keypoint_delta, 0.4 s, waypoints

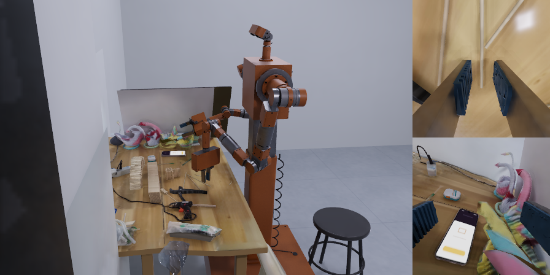R -143 747 2174, -94 33 -8, -19 -31 93, 88. L -2 868 1748, 0 100 -1, 74 0 67, 22. Camera 901, 0 34 94, 100 0 0

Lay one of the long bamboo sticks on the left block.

R500500500500500500500500500 L500522500497500497504501503
